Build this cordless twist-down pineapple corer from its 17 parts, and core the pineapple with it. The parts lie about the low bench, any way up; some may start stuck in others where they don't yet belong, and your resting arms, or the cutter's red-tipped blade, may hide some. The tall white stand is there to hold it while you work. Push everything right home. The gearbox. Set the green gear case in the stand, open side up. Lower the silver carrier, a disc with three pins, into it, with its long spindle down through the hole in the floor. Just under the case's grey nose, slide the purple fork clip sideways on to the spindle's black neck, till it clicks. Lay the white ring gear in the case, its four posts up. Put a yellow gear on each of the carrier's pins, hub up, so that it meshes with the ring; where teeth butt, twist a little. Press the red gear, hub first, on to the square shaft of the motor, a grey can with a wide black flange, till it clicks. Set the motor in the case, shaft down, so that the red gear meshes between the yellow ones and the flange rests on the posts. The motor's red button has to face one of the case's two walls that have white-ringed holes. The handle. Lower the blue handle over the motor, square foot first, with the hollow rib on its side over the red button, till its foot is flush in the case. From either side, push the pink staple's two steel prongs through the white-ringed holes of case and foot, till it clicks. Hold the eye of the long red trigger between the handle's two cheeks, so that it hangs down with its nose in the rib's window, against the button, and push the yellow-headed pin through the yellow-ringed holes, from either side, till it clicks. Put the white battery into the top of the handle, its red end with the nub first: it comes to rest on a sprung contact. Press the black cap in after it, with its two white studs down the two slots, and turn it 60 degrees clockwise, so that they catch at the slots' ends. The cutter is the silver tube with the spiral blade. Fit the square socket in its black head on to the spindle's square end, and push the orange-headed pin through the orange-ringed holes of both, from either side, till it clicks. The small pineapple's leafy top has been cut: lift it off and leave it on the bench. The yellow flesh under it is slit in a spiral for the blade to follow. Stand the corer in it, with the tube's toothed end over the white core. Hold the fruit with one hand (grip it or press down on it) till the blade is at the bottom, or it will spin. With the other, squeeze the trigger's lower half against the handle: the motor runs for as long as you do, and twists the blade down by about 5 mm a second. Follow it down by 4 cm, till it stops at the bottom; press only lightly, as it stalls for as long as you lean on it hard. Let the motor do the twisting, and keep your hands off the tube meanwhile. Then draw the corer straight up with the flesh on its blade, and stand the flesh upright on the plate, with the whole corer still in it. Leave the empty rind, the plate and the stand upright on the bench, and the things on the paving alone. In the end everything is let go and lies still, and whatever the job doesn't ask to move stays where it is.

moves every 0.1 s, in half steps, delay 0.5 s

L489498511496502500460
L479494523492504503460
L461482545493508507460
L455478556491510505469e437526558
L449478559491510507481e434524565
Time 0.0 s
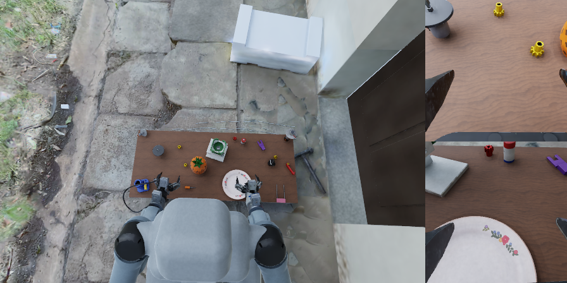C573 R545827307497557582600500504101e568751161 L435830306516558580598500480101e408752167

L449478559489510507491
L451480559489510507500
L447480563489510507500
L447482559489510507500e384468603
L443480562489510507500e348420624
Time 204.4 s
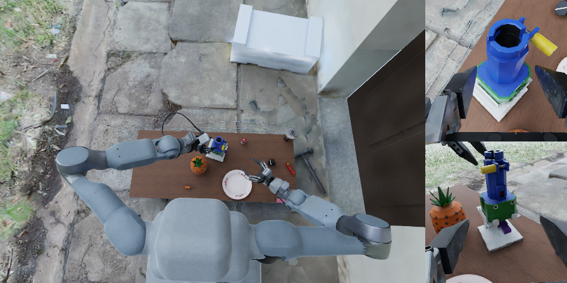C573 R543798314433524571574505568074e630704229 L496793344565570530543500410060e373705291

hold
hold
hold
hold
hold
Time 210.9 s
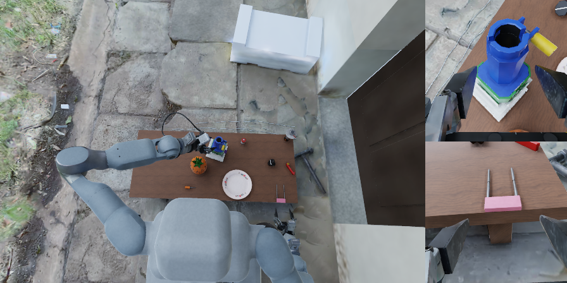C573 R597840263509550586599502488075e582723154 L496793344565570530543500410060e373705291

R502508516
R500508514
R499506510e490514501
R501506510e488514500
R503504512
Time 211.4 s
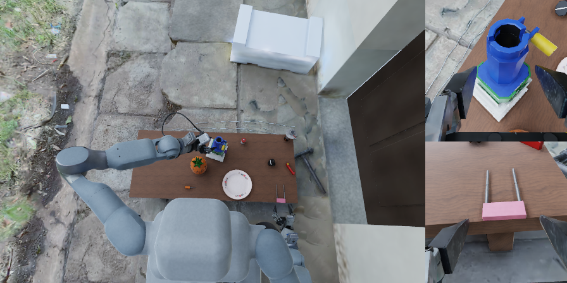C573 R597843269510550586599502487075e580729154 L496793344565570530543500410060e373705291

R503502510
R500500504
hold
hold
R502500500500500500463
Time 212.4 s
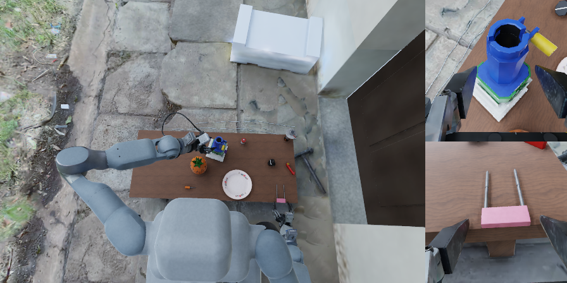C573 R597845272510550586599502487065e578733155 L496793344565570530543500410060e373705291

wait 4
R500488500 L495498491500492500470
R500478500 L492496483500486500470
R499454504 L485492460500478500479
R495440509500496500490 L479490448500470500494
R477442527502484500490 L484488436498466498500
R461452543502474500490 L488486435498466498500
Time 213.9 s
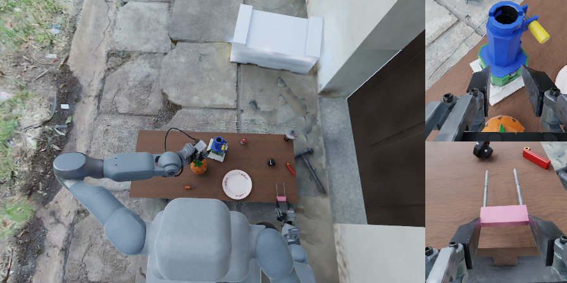C573 R593833276502550587600503496049e583725155 L489790333551570549569501427031e372710288

R460480551502474500490 L543492493500478498500
R460480549502476500490 L540494499500478498500e584542546
R454482550502472500490 L541494503498474500500
R458480548502474500490e551504552 L542494501498478500500
R460482547502474500490e552502558 L529494504500484498500
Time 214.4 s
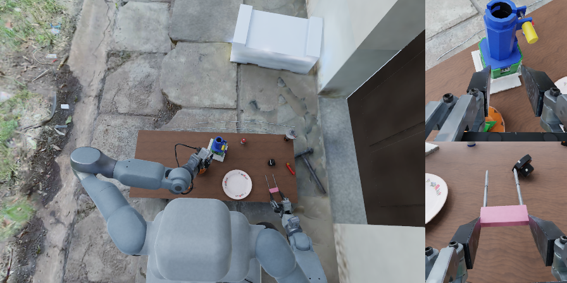C573 R582829287480551584598503522049e595725162 L494788326538570561584501446031e383718297

R452484548500470500490 L521498503500488498500e570426546
R459484545500474500490 L513498504502490502500e566404546
R462484547502474500490 L503492512506498503500
R456484550500472500490 L497502504
R464484547502476500490 L496502502e513460508
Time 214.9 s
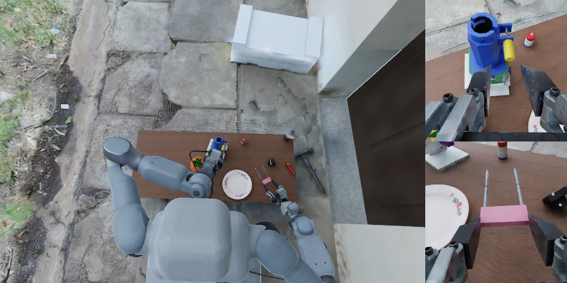C573 R572825299462550578590502543049e606727174 L503786325527570566593500463031e404723309

R461482545502474502490 Le522448511
R456486548500472502490 L499496504
R464482549502476500490
R462482547502476500490 Le519464506
R456484550500472500490 Le523452507
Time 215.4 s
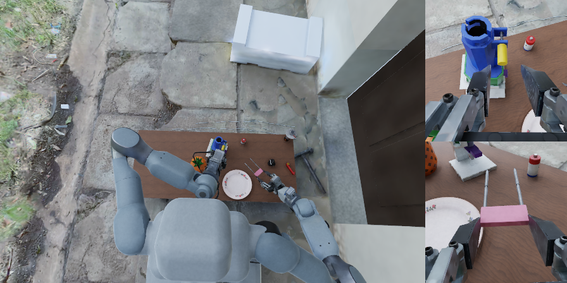C573 R561821310445550567578502563049e616730190 L505786324524570567594499466031e413712315

R464482549502476498490e480570547 L499498504
R472484546502480500490e468576536
R471484542502482502490 Le517470504
R479484541504486500490 Le523460503
R481488529502488500490e471550530 L499498504
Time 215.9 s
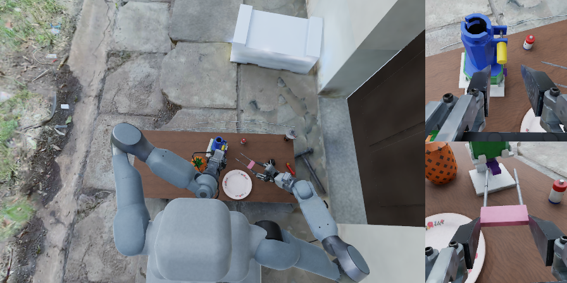C573 R549818320430550551560503580049e619737205 L505785325525570567594500466031e417703316

R482494518500490502490e462556521
R489490522500494502490
R494492519502496500490 Le516470502
R492494513502494500490e469538512 Le520466501
R489498507500492500490e461548513 L499496504
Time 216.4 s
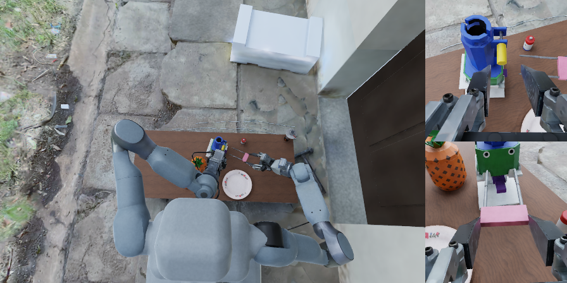C573 R543816327423551539546502589049e614750216 L505786325524570567594500466031e420696317

R490490517500496502490
R494490519502496502490
R495496509e483518510
R496500502e484516502 Le508490501
R498496502 Le508490501
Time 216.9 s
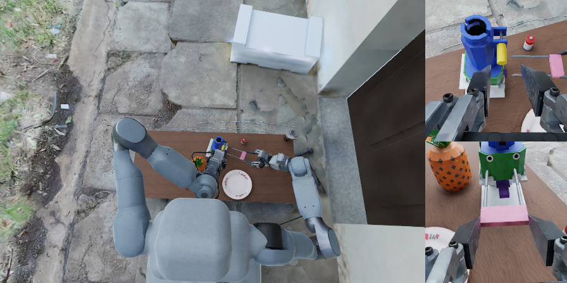C573 R540815330420550534541502591049e608759220 L505786325524570567594500466031e422692317

hold
hold
hold
R496500500500498502490
R492498501499498506490
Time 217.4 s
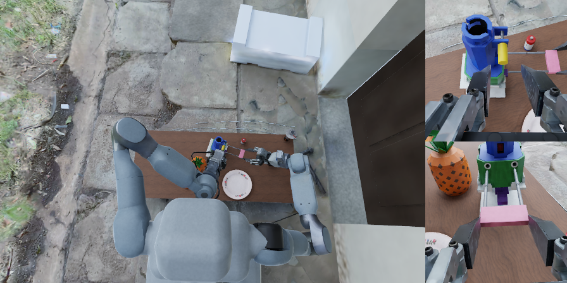C573 R539814333419549533539502592049e604763222 L505786325524570567594500466031e423691317

R494498503501498506490
Re488512501
Re490510499
R499498504
hold
hold
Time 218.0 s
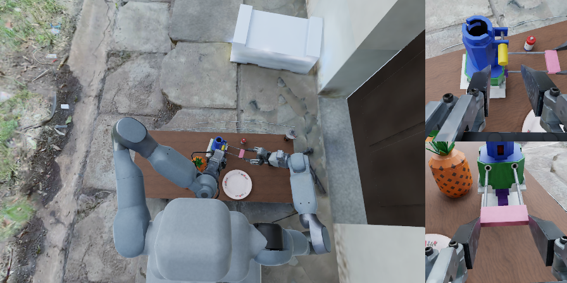C573 R539814332418548532538503592049e603764223 L505786325524570567594500466031e423691317

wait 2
R498500502
R497500504
R495502505
R492502503e484514502
R488502503e482516500
R487496506
R489496505
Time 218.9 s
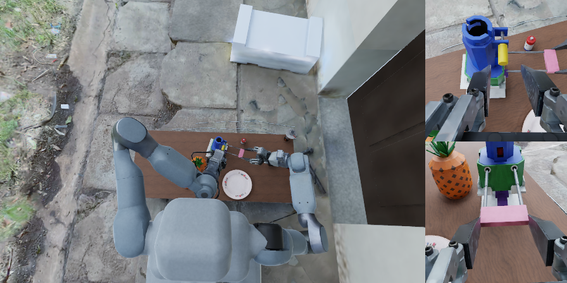C573 R538813333418547532538503592049e601766223 L505786325524570567594500466031e423691317

R492498503
R494498503
R498500500
R498500500
hold
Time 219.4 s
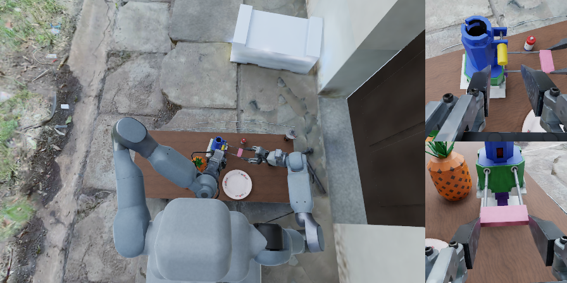C573 R536814334418547532538503592049e599768224 L505786325524570567594500466031e423691317

R488498503
R477498509
R471498510
R473498509
R473498509e475520507
R471498510e471522508
R473498511
